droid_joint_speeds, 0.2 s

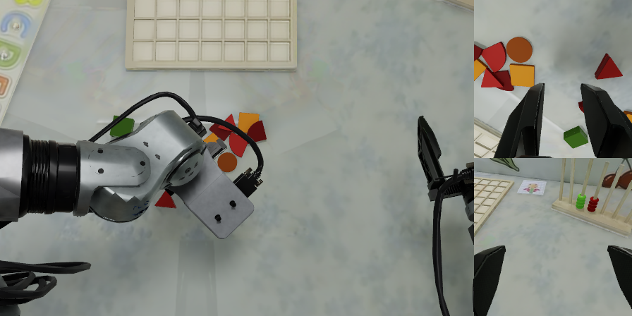R joints 5 -16 -24 -34 17 34 30, 275 -232 110, 93 19 -32, 20 -98 -1, 82. L joints -97 50 -101 -27 -10 40 -57, 218 68 46, -1 -2 -100, -70 71 0, 29. Camera 151 5 686, 13 1 -99, 3 -100 0

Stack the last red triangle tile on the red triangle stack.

[0.00, 0.00, 0.00, 0.00, 0.00, 0.00, 0.00, 0.00, -0.01, -0.39, 0.17, 0.56, -0.18, 0.24, -0.11, 0.66]
